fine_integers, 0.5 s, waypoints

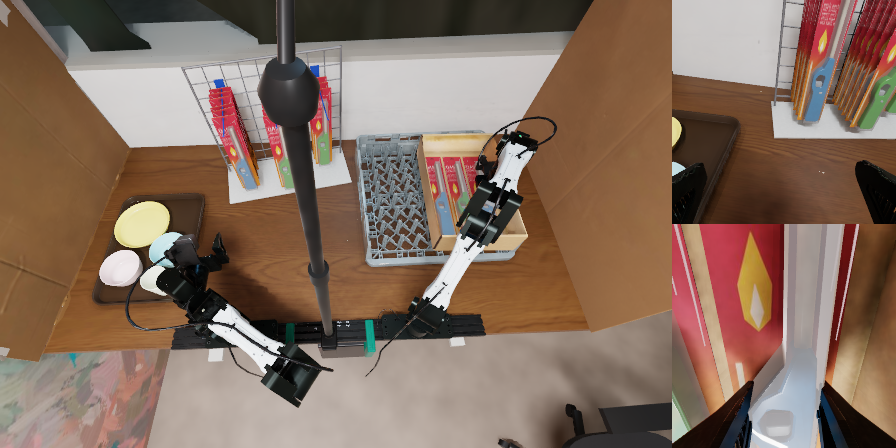R 371 -519 118, 0 -7 -100, -4 -100 7, 37. L 223 337 200, 99 6 -13, 7 -99 12, 91. Camera -186 -19 976, 49 -1 -87, -4 -100 -1
37088,-51946,11782,30739,-636,-45,3650,22257,33714,19995,23236,2091,20397,9100

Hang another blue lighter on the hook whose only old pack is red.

37457,-52223,12931,30922,-621,-567,0,22258,33714,19995,23240,2065,20377,9100
